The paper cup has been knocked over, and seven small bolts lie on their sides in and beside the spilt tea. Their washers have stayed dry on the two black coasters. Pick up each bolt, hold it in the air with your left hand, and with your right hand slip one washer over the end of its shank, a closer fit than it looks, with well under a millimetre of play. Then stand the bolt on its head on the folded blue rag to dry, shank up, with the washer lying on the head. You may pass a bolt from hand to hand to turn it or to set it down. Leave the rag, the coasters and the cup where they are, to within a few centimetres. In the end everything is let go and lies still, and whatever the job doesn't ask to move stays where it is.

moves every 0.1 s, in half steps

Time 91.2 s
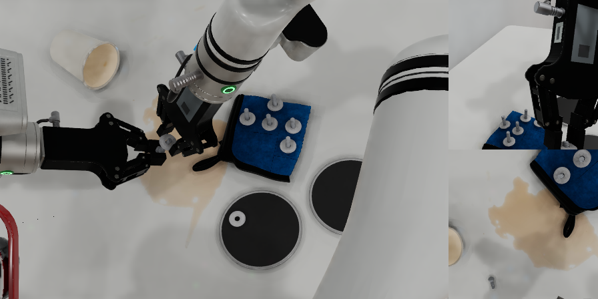C563 R457686343452588500550527418021e524577314 L454691342582555516520499402010e360625285

hold
R498504500
R494508499
R492508499500500500514
R494506499
R498504500
R500502502500500500493
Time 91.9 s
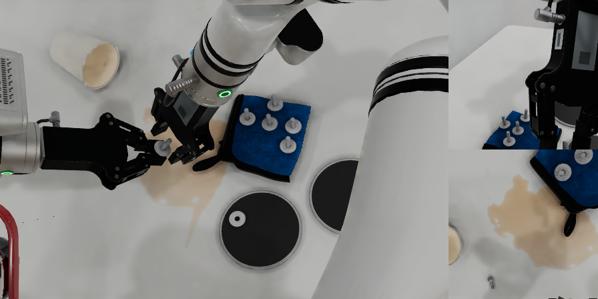C563 R456687343452588500550527418032e524578315 L454691342582555516520499402010e360625285

R500500502500500500467
R500502500500500500469
R500502498498500500484
hold
hold
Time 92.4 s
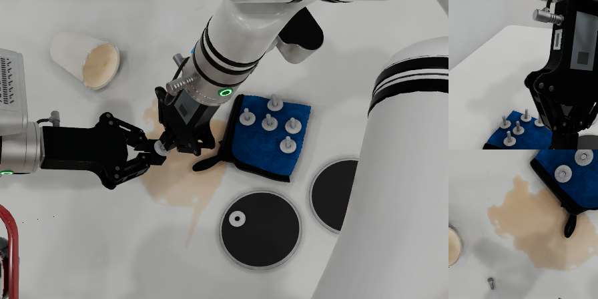C563 R456687343452588500550527417003e523579315 L454691342582555516520500402010e360625285

hold
hold
L500500500500500500514
L500498500500500500511
L498498498500500500508
L494496499
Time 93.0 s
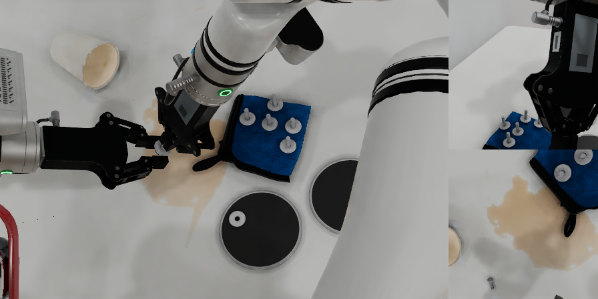C563 R456687343452588500549527417003e523579315 L454691342582555516520500402020e360625285

R515500506505494493497 L465500511509504509500
R532500511508488489497 L439504524517510518500
R526496512507490491497 L447504524512508514500
R533506519506490489497 L454510529515510516500
R544516524510486484497 L451518536517514520500
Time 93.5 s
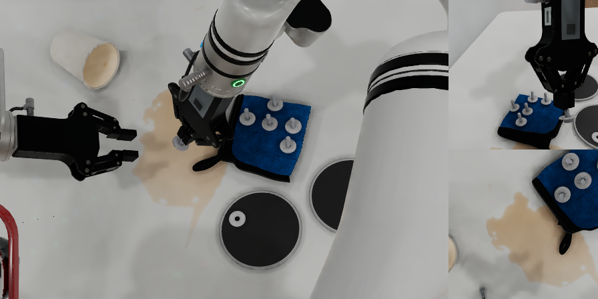C563 R462688345459591501558526423003e522577315 L443693347576563516510513401020e357621288

R537516519508490487497 L455514535515510516500
R531518516508488485497 L461516534517514518500
R539524518509484480497 L455524537520520523500
R538526521511482480497 L454524542520520527500
R533524517511482480497 L459522539520522525500
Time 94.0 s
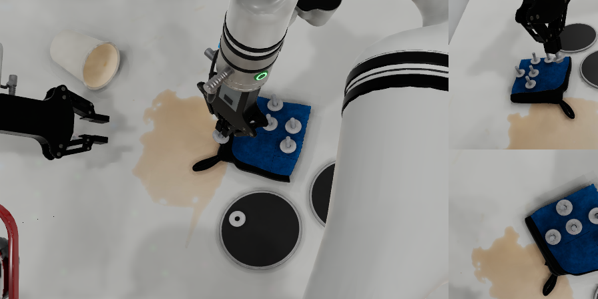C563 R473694349474596504571522433003e517577316 L432698356565574516490530405020e359616295

R529524516511482480497 L479512521539550530500
R525522516511482480497 L493504509556574536500
R521522515511482480497 L503496504560586535500
R516522514513480480497 L497496507558586536500
R512520512513480480497 L497496507554588536500
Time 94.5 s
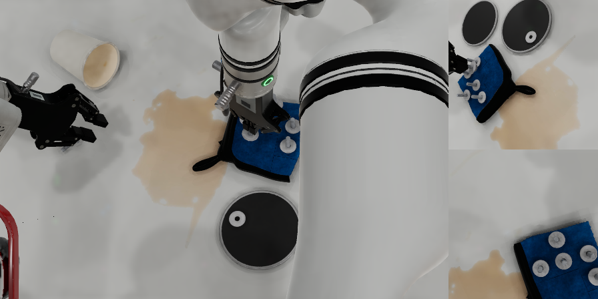C563 R480700353491599511583513446003e508577317 L430700357551585515425552459020e361611301

R507520509511480480497 L499496506552590536500
R503518508511480480497 L499496506548592537500
R503518506511480480497 L501496506544594536500
R499518504509480482497 L489502518529568530500
R496518501510482484497 L478510528514538526500e535474531
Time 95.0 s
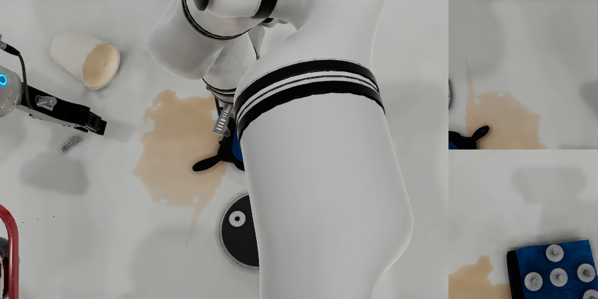C563 R483705354506598519591502460003e496579316 L428701359534593514411526538020e366605308

R494518501507490491497 L476516528510528525500e543480530
R490520500502492498497 L486512524508530523500
R496512503 L494508513504518514500
R502512500 L496508511502518514500
R500512502 L490512512503524518500
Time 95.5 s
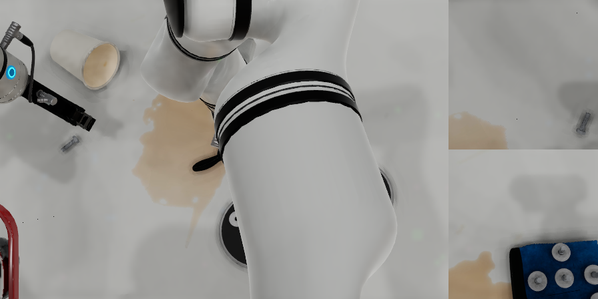C563 R482709354507597521593501463003e492582315 L423704363520597513419509558020e375602313

R500510502 L496508511504516514500
R500508500 L501508506502516514500
R502506500 L495510507502520516500
R502506502 L497508509502520516500
R501504504500500498514 L499510504500522516500
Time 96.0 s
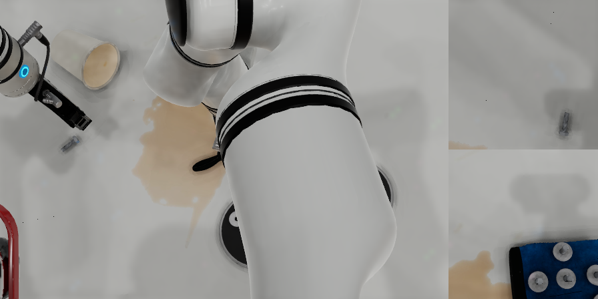C563 R482711354507597521593501463004e492584315 L420707365508599513430497571020e383602315

R500502502500500498511 L499512504498522516500
R500502498500500500509 L504510501500516512500
L508506499501506504500
L504502499
R501498504
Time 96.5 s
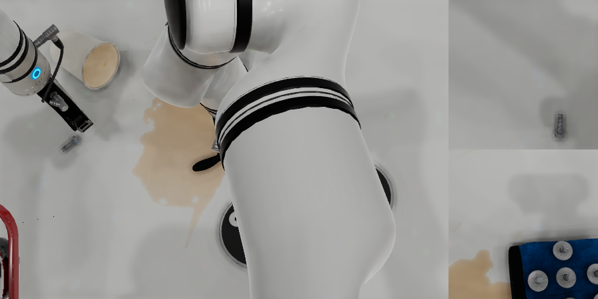C563 R482711354508598521593500463013e492584315 L421708365503599512437492577020e390602315

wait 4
R500480500 L495506495
R500460500 L489512492500502500500
R491460479496508503515 L487516492
R479470455491516507516 L487514494
R474492435487518508510 L491514495498502502500
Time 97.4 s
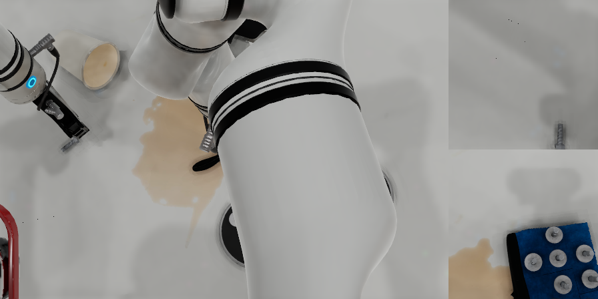C563 R479705348506599516590501457027e491577315 L418711364503599513438492578020e388604315

R474506435489518506500 L493514495
R477512445491514505500 L501510496
R478522449491510505500 L503510495
R483526452491512505500 L499512496
R483528452491512505500 L499512496
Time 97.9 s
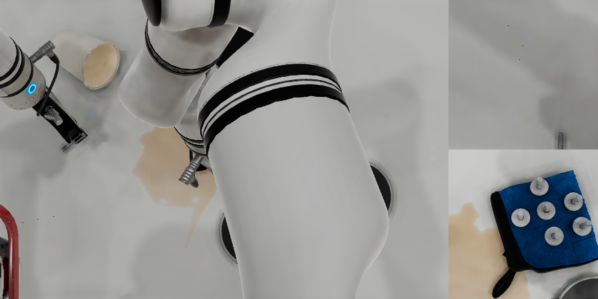C563 R474709335503600508584502446028e490577315 L417714364502599512439492578020e389605314

R486524462492510503500 L499510496500502500500
R490524473492510503500 L502510498
R493522481492510503500 L500510498
R500520486492508503500 L502508498
R498518488492508503500 L504508497
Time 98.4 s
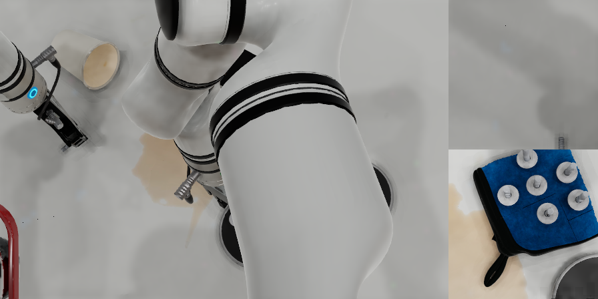C563 R472713331500600502580501440028e491582315 L417716364502599512439491579020e390606314

R500516490494508503500 L502508498
R500516490 L504510497
R499516492 L504512497500502498500
R497516496 L506512497
R499510496 L504508497
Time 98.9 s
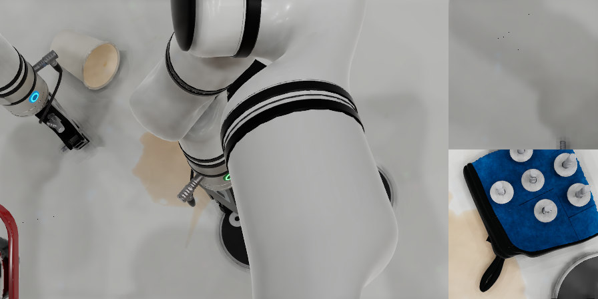C563 R472717330499600501578501438028e493586315 L416718364502599513440491580020e392608313

R501504494 L504504497
R501502496
R501502496
R501502496 L504500499
R501502496 L504500499
hold
